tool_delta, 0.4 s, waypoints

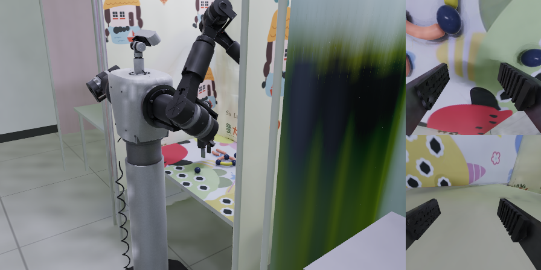R 336 580 1419, 27 95 17, 76 -32 57, 80. L 18 797 1880, 0 100 2, -46 2 -89, 63. Camera 874, 0 34 94, 100 0 0

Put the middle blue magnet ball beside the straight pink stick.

R500500500500500500500 L503612513499500464503
